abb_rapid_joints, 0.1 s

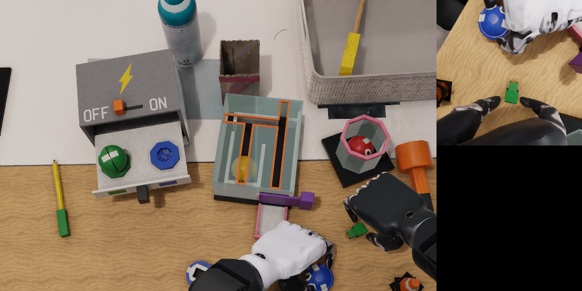R joints -33 -43 36 -15 -44 6 51, 399 -172 27, -14 10 -98, 81 59 -5, 25, tips -16 95 167, -16 144 177, -33 104 137, -39 104 115, -53 104 115. L joints -19 -6 -31 -11 66 13 -59, 325 -101 18, -46 -55 -70, 77 -64 -2, 38, tips 42 104 149, 42 167 146, 50 117 106, 63 116 91, 86 113 82. Camera 192 -1 876, 38 6 -92, 2 -100 -6
T_ROB_R: MoveAbsJ [-33.5,-42.7,36.3,-15.4,-44.5,6.5,50.7], vmax, fine, tool0;
T_ROB_R: g_MoveTo 25.1;
T_ROB_R: Set_thumb [-16.4,94.8,167.1];
T_ROB_R: Set_index [-15.7,144.3,177.3];
T_ROB_R: Set_middle [-33.4,104.3,136.7];
T_ROB_R: Set_ring [-38.9,104.0,115.1];
T_ROB_R: Set_little [-53.4,104.1,114.7];
T_ROB_L: MoveAbsJ [-19.3,-5.8,-30.8,-11.1,66.4,12.7,-58.5], vmax, fine, tool0;
T_ROB_L: g_MoveTo 37.7;
T_ROB_L: Set_thumb [41.7,103.8,148.9];
T_ROB_L: Set_index [41.8,166.6,145.9];
T_ROB_L: Set_middle [50.0,116.7,106.5];
T_ROB_L: Set_ring [62.7,115.9,91.3];
T_ROB_L: Set_little [85.6,113.5,82.0];

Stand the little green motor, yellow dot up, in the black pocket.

T_ROB_R: MoveAbsJ [-33.6,-42.5,36.1,-15.5,-43.7,6.1,50.6], vmax, fine, tool0;
T_ROB_R: g_MoveTo 31.5;
T_ROB_R: Set_thumb [-16.4,95.3,166.9];
T_ROB_R: Set_index [-15.7,143.8,177.2];
T_ROB_L: MoveAbsJ [-19.3,-5.7,-31.0,-10.5,66.7,12.7,-58.7], vmax, fine, tool0;
T_ROB_L: g_MoveTo 30.7;
T_ROB_L: Set_thumb [41.7,103.8,149.0];
T_ROB_L: Set_middle [50.1,116.7,106.6];
